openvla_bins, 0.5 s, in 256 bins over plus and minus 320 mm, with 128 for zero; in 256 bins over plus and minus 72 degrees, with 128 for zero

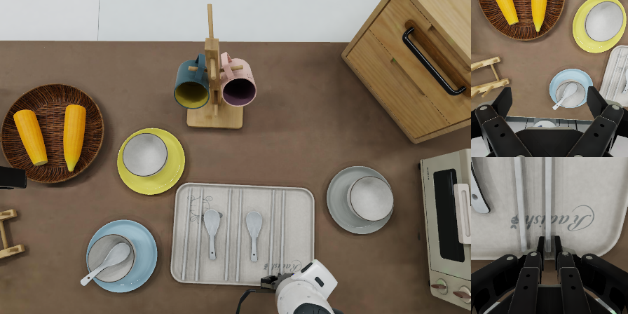R 124 316 842, -1 15 99, 100 4 1, 14. L -390 44 529, -3 15 99, 100 -6 3, 88. Camera 904, 2 -15 -99

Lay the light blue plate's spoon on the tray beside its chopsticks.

85 124 111 121 129 142 106 128 128 128 128 128 128 255
